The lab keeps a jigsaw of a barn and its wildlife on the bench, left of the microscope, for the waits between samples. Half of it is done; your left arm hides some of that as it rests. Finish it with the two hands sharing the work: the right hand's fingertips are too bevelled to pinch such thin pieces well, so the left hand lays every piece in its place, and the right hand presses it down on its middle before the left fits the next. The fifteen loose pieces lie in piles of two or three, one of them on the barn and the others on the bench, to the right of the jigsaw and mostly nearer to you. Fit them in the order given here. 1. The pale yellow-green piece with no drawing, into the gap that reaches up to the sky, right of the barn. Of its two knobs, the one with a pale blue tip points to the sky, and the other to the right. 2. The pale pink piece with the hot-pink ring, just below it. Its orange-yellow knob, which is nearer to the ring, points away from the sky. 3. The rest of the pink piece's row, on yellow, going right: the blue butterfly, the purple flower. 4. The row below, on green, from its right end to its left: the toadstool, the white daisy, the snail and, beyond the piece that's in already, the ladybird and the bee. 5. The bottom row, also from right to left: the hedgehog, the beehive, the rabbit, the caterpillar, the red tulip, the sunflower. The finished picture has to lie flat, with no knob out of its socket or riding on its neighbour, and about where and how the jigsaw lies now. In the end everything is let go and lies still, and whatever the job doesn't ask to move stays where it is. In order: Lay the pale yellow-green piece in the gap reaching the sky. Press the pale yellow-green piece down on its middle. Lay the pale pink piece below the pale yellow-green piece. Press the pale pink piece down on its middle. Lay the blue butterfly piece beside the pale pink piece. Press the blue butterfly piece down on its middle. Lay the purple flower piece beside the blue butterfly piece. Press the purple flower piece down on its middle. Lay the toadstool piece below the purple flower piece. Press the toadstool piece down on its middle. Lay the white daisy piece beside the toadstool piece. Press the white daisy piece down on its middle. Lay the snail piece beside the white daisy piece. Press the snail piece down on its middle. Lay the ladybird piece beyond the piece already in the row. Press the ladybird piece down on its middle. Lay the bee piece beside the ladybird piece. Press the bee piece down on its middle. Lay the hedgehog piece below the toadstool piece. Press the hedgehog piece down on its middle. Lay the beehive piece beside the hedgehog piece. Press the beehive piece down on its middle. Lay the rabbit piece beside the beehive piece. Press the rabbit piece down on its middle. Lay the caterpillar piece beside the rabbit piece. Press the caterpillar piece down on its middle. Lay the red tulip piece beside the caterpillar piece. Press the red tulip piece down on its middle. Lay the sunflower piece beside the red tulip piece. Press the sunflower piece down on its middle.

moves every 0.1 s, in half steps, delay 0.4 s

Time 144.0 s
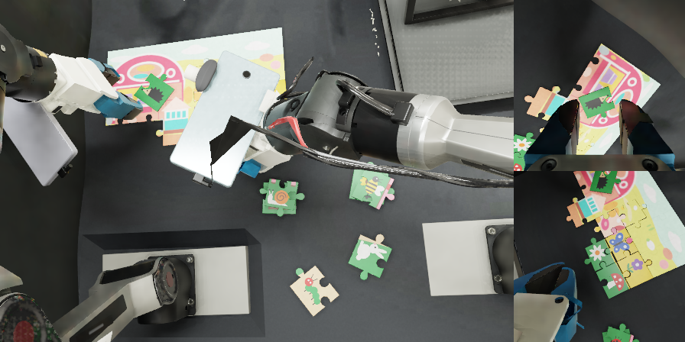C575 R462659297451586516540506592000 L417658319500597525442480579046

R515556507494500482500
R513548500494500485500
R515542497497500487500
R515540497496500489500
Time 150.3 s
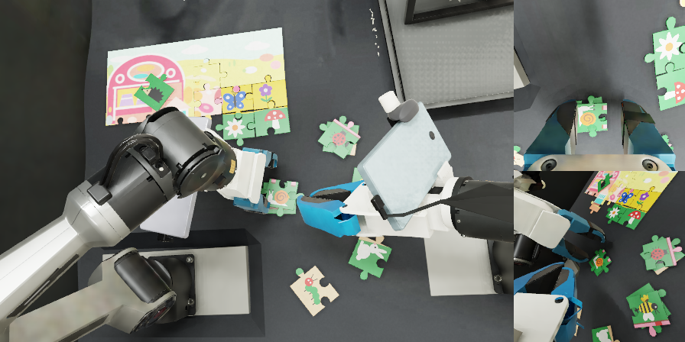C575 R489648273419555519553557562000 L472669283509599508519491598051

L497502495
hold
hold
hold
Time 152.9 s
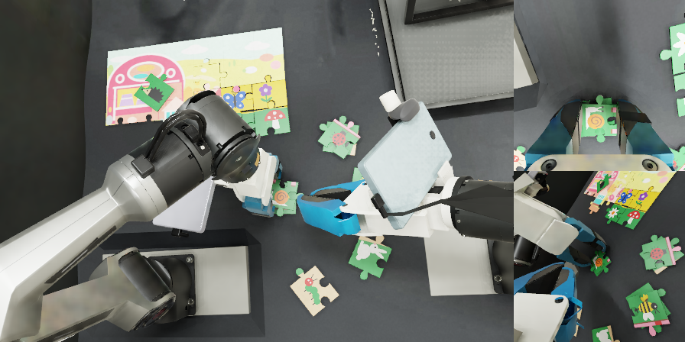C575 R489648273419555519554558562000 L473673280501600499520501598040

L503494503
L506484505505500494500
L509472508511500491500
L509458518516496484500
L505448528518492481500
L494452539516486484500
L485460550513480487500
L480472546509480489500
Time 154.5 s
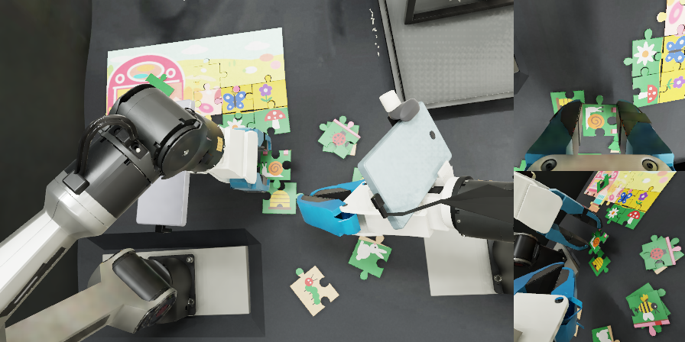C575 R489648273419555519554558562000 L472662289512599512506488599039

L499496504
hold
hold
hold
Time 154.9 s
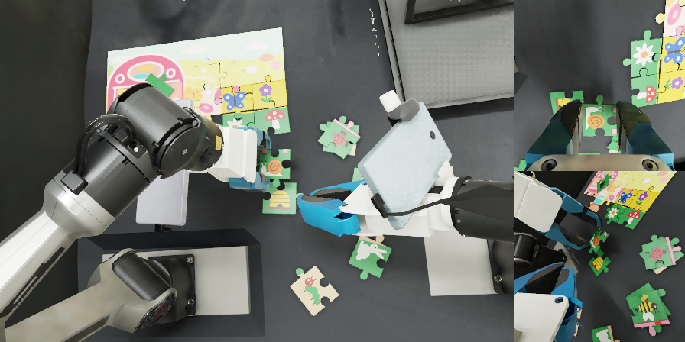C575 R489648273419555519554558562000 L472662290512598512505487599039

L483494517506498499500
L470486533511496499500
R482500506502496494500 L434490557513494503500
R464498509503492487500 L409498572514492509500
R431502518508486478500 L388510575511490515500
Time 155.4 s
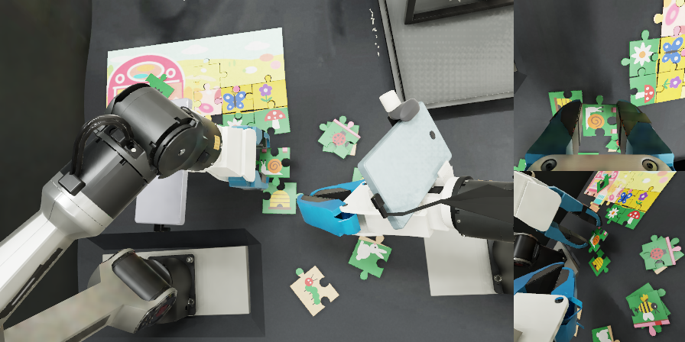C575 R489648273419555519554558562000 L472662290513598513505487599039

R405510523510480472500 L380518572508492515500
R391536524511476468500 L397528552498494514500
R385554526510474466500 L417536535491496514500
R399568518508474468500 L453540518484498507500
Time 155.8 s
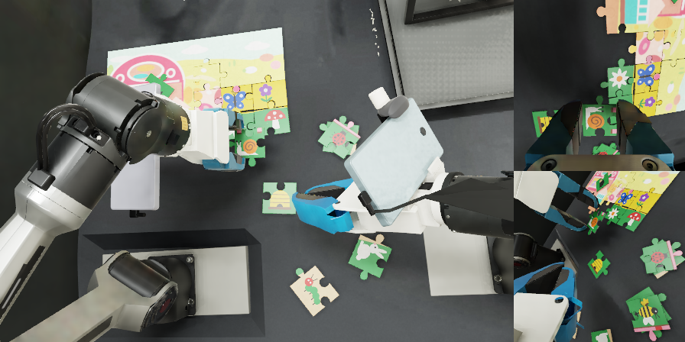C575 R486648274421558518555555563000 L460660299510598519500481598039

R413568514508476475500 L483538512482498503500
R441558505505482481500 L498534509482500500500
R460548501503486484500 L506530502483500499500
R477526496501490490500 L507524498486500498500
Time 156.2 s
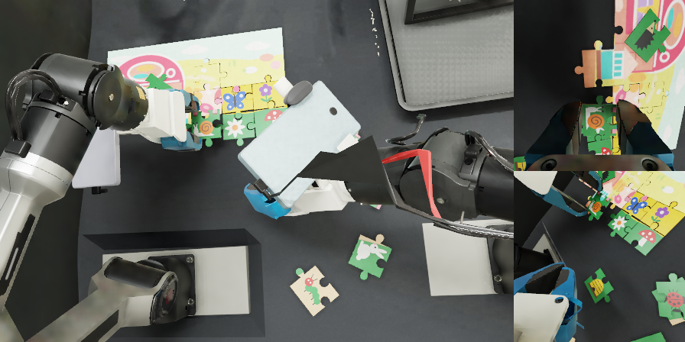C575 R469655279431571512556542571000 L444663306501598518497482598039

R490514494499494494500 L508520496487498497500
R498506493 L508516494490498497500
R501504493 L508512494491498498500
R499504494 L508510491493500499500
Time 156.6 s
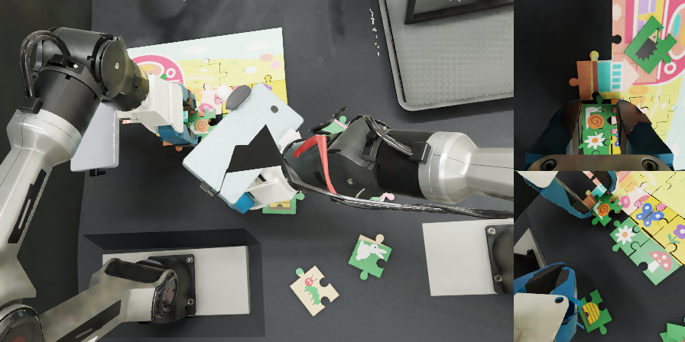C575 R459663282438578509554534577000 L441668309500599511498489599039

R501506493 L506508492494500498500
R499504494 L506508492
R498502496 L508508494
L508506494
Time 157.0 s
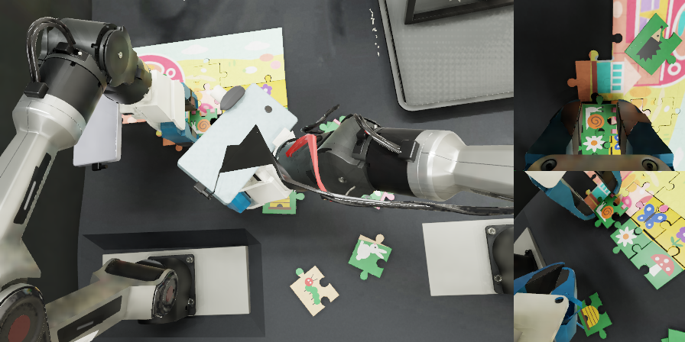C575 R458664282438578509553534578000 L442669309500600508497492600039

L504504495
hold
hold
hold
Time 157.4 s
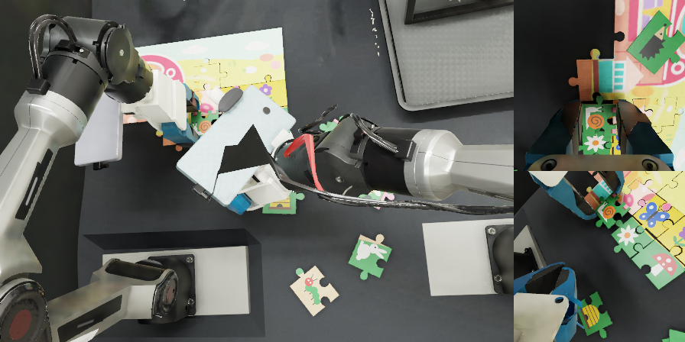C575 R458665281439579508553533578000 L442670309500600506497494600039

hold
L500504497497500500500
L498508496494498501500
L500510497494498501500
L500508500494498501500
L499504502
L499502502496498499500
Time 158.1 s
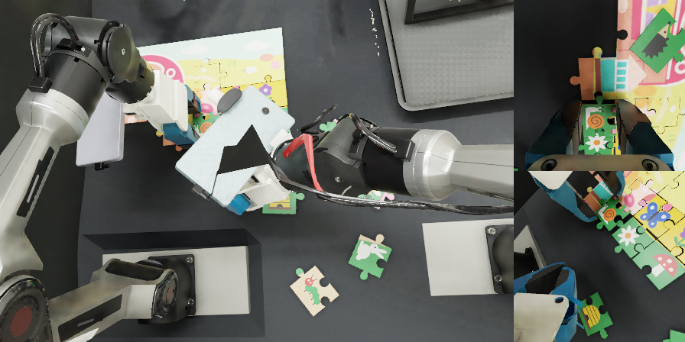C575 R458665281439579508553533578000 L442671308501600505497495600039

L499502502
hold
hold
L499500502
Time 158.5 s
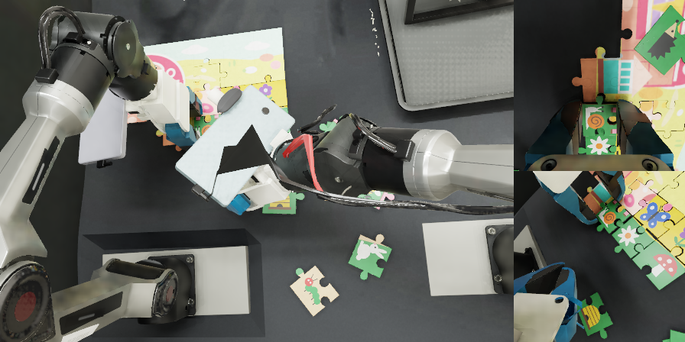C575 R458665281439579508553533578000 L443672308500600501497499600039

hold
hold
hold
hold
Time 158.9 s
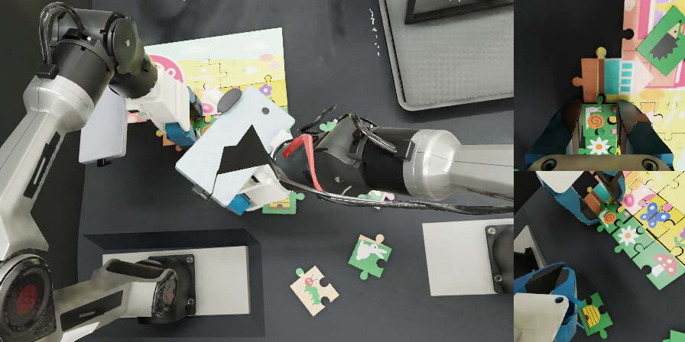C575 R458665281439579508553533578000 L442672308501600500496500600039

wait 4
L500494503507502501500
L499488504515502504500
L499490504513502503500
L497496503507502504500
L498502506502500501500
L497506503497500500500
L499506502
L500506503494500501500
L501504506
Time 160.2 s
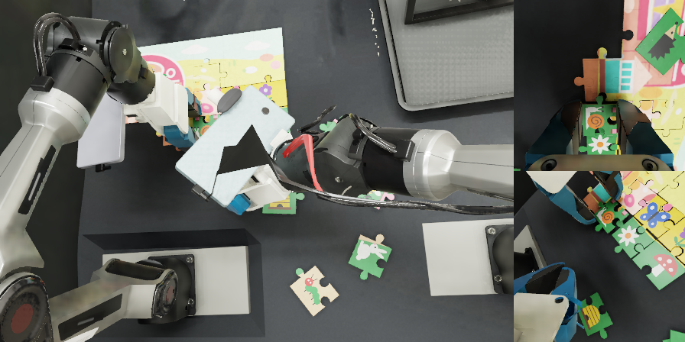C575 R458665281439579508553533578000 L442671307501600503496497600039

L500504503
L500504497496500499500
L500504497
hold
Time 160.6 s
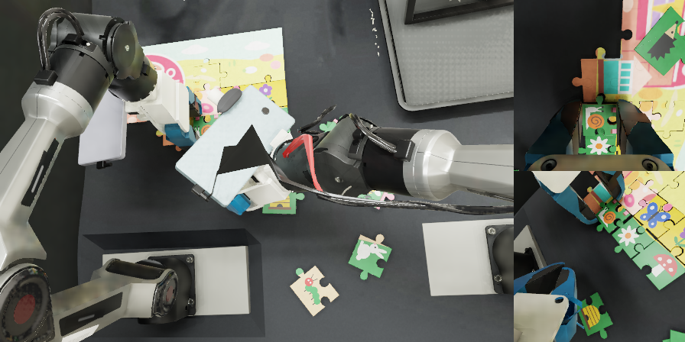C575 R458665281439579508553533578000 L442672308500600502497498600039

hold
hold
hold
hold
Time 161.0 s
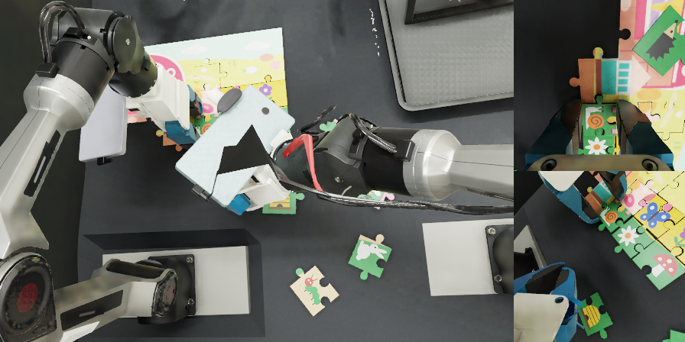C575 R458665281439579508553533578000 L442672308501600501497499600039

hold
hold
hold
L500500500500500500514
L500500500500500500506
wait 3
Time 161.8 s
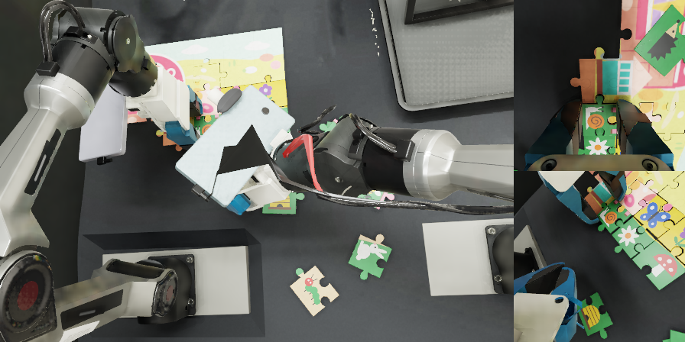C575 R458665281439579508553533578000 L442673308501600500497500600042

hold
hold
L499496502
L500494503503500500500
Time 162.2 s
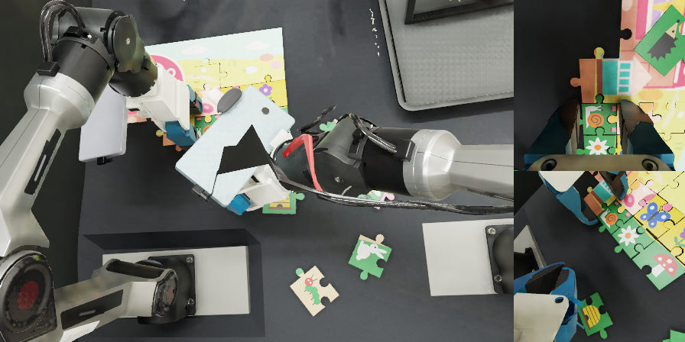C575 R458665281439579508553533578000 L442673308501600500497500600046

L501486506507498498500
L502478507510498498500
L491464514515494497500
L483456517519490495500
L452452523522478495500
L429452526522466495500
L400460523521456497500
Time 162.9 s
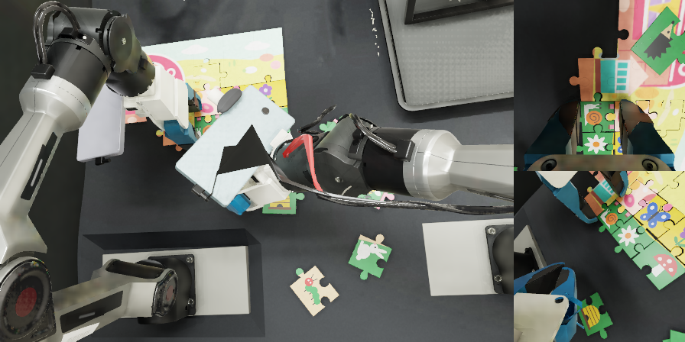C575 R458665281439579508553533578000 L442671309501600503496498600046

L385466519520450498500
L379472508517446498500
L377476501517446498500
L389480496516452500500
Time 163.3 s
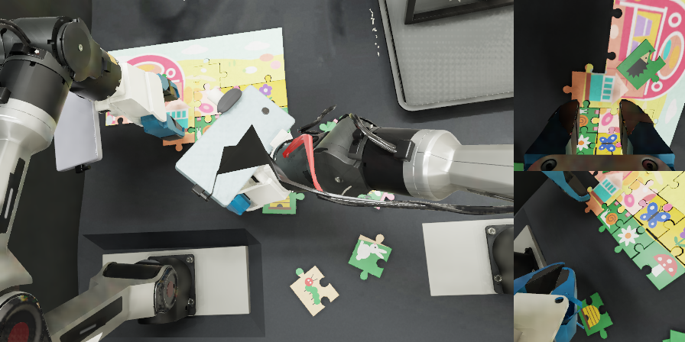C575 R458665281439579508553533578000 L434664312503599513482488598046

L401482493513458500500
L427488494510468501500
L447490495509476502500
L469488503509486502500
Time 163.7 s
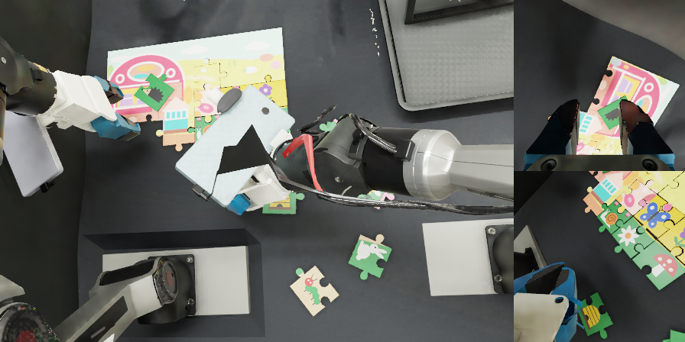C575 R458665281439579508553533578000 L414660312499598520453482587046

L484490507507494504500
L492492509506498502500
L494492510506498502500
L494492510506498502500
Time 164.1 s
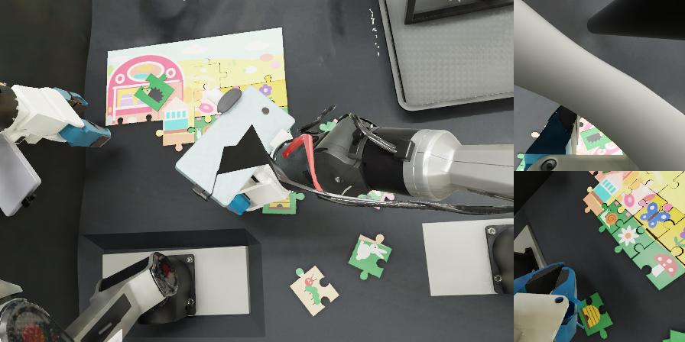C575 R458665281439579508553533578000 L403659309496598521439481577046

L494492510506498502500
L495494509506498502500
L498496506
hold
hold
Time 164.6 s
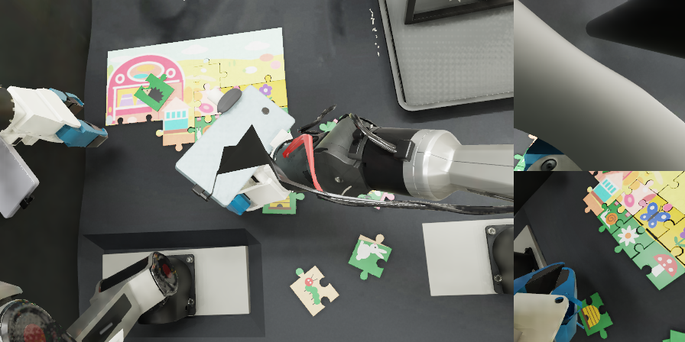C575 R458665281439579508553533578000 L402659309495597522438480576046

L503504497
hold
hold
hold
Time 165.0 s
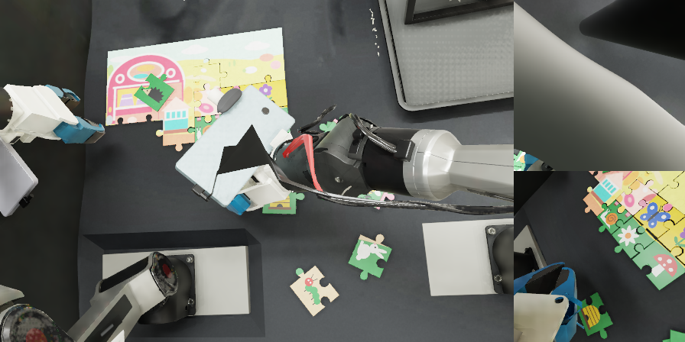C575 R458665281439579508553533578000 L401658310494597525438477575046

hold
R482492509503494497500
R463484516507486495500
R443476544513478487500
R434472567517474480500
R443484603523476470500
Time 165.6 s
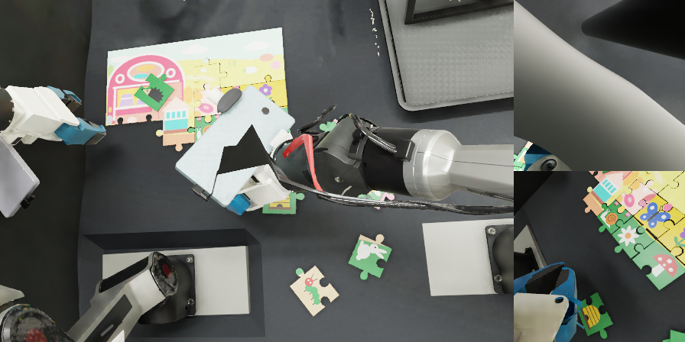C575 R458664281439579507552533579000 L401658310494597524438477575046

R459498627528480461500
R488524623525488458500
R509544611519496459500
R521554572510500469500
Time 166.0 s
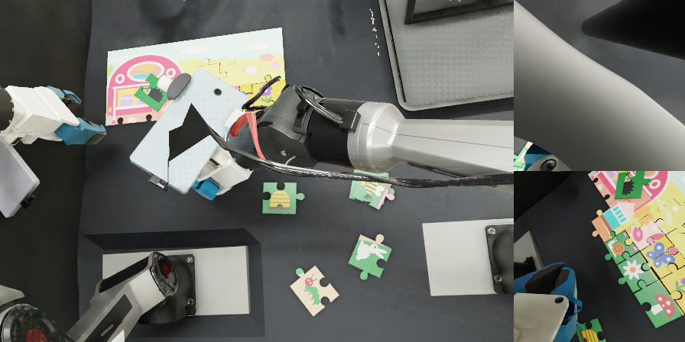C575 R447660288443582505543524587000 L401658310494597524438477575046

R522552539504500477500
R518544515499500486500
R513534506498500490500
R512528505498500493500
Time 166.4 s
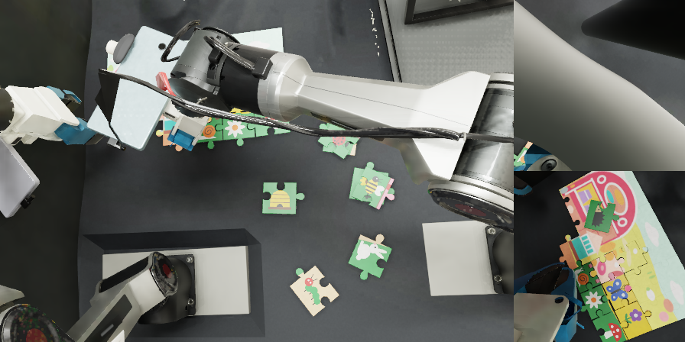C575 R442663307461591513539504592000 L401658310494597524438477575046

R512526505498500493500
R513524503498502493500
R513522503498502493500
R516522503498500493500
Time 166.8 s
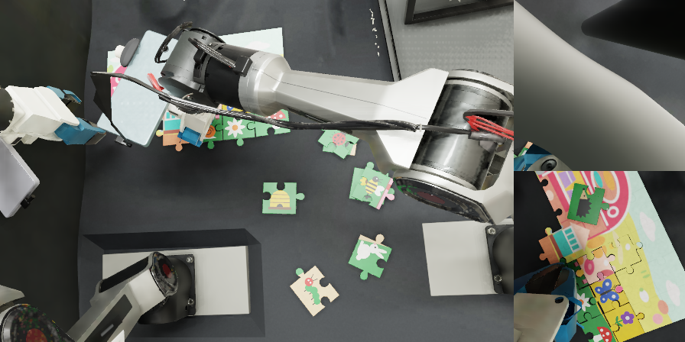C575 R444671309469594512540501592000 L401658310494597524438477575046

R516526503498500493500
R516524503498500493500
R516524503498500493500
R517524501498500493500
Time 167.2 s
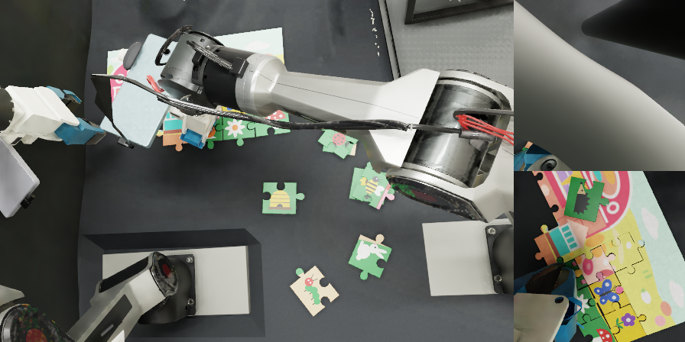C575 R444673309470595512540501592000 L401658310494597524438477575046

R517524501498500493500
R517524501498500493500
R517524501498500493500
R513508503500500497500
R509492505502500501500
R506480505
R503470505503500505500
R499444507505500509500
R495420509508500515500
R491424508507500514500
R489436504505500512500
R492456504505500509500
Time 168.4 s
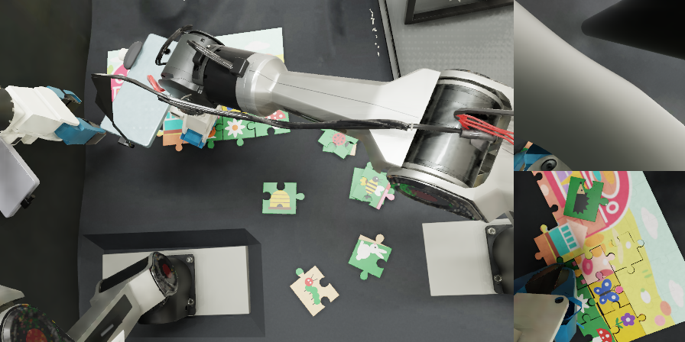C575 R445673309470595512540501592000 L401658310494597524438477575046

R492460504504500508500
R490460502504500508500
R490460502504500508500
R490466502504500508500
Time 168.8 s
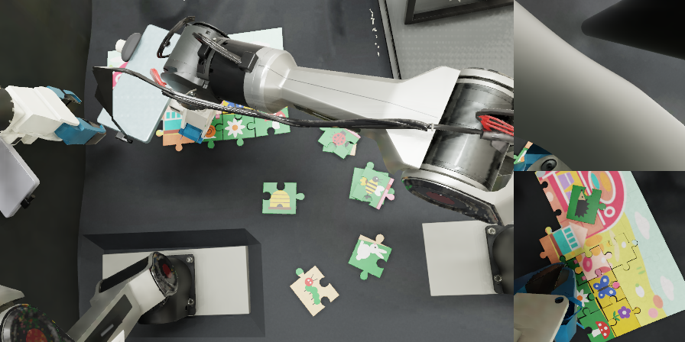C575 R445668310468594513540501591000 L401658310494597524438477575046

R493476502503500505500
R494488501
R494496501
R496500499
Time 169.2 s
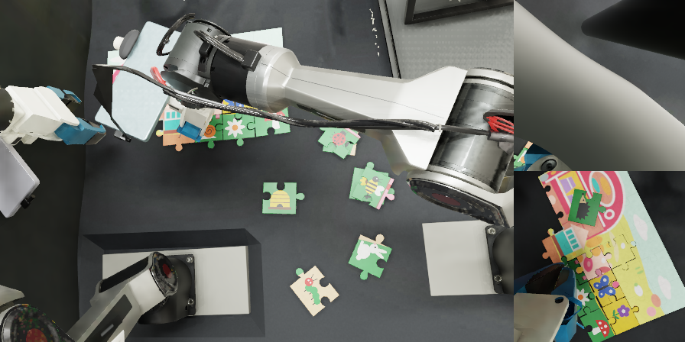C575 R445665310466593514540501591000 L401658310494597524438477575046

hold
hold
hold
R510498482504498498500 L512492510502514504512
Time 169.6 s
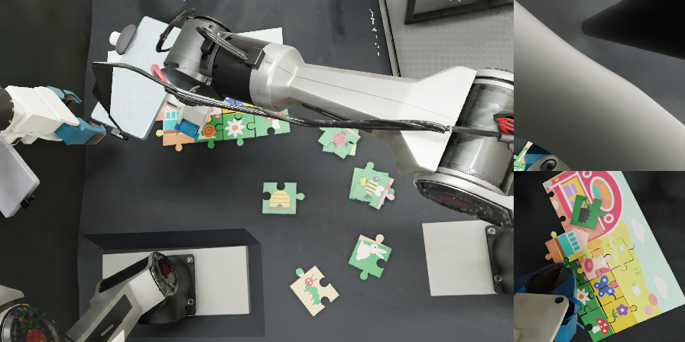C575 R444663310465592515540500592000 L401658310494597524438477575046

R524496462508496496500 L525484520504528508512
R549494432514490493500 L550480537504554514507
R567492410519486493500 L567478551503574518500
R587494398524480494500 L580480557503586521500
R599496397527476496500 L586486553501590521500
R611504405527472499500 L592494546501590521500
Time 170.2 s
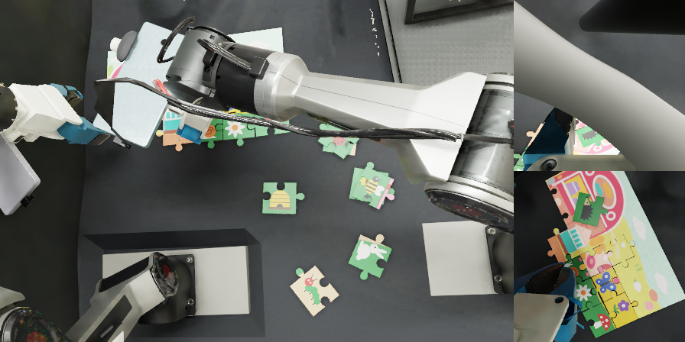C575 R447662307466592518539497592000 L404658311495597525444476579057

R617510410527468502500 L595498543499590523500
R622522417525464505500 L600500536499592523500
R622532422522460508500 L601500532501592524500
R611538436519460508500 L603502526502592523500
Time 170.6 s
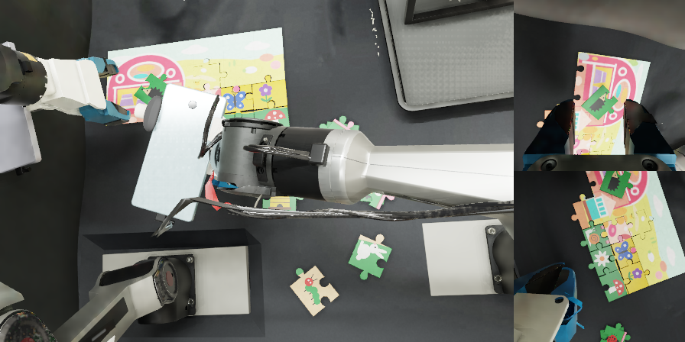C575 R461660290466590526527484595000 L418655319498596529486471595057

R598542449516462508500 L604504522502590523500
R571536465510470506500 L606506513504590524500
R552530475506478505500 L610506508504590524500
R529518487503486503500 L611508501504590524500
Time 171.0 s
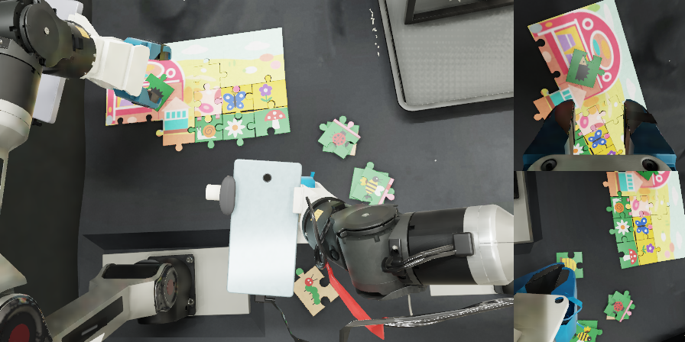C575 R481662276457585530508471595000 L435655324503596529537472589057

R515512494503494500500 L612510497505592522500
R508508499 L611514486505592522500
R507508501 L612514481506592524500
R509510502 L614516473508592522500
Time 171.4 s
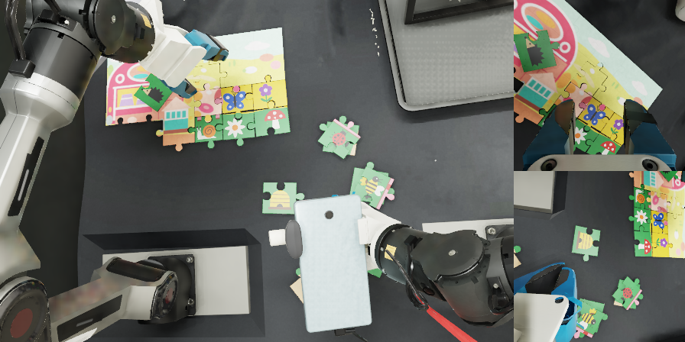C575 R492667270449581527495465594000 L453656326508596527577477559057

R509510502 L615518468508592522500
R509508502 L611520460508590522500
R506506502 L611522454508590522500
R506506502 L592524455505578519500
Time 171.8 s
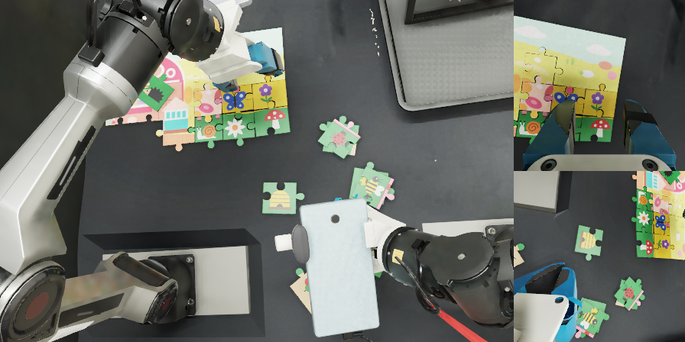C575 R493667270447581527494465593000 L471658323511596524598486514057

R503504503 L576526459502566517500
L548530470496542515500
L530534473491526514500
L516532477490516512500
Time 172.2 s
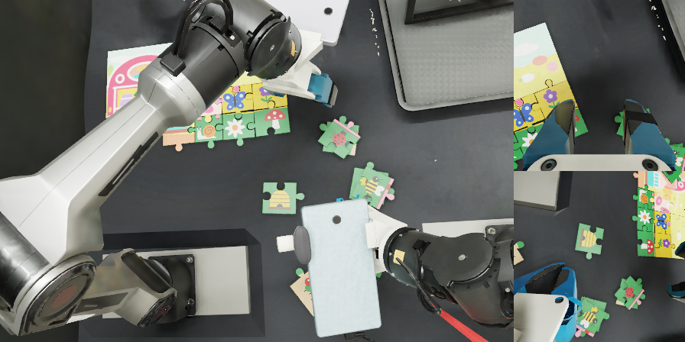C575 R493668270448581527493465593000 L490661315513597521594495465057

L511530475488512511500
L508522478491510508500
L505516481494508508500
L502512486495508506500
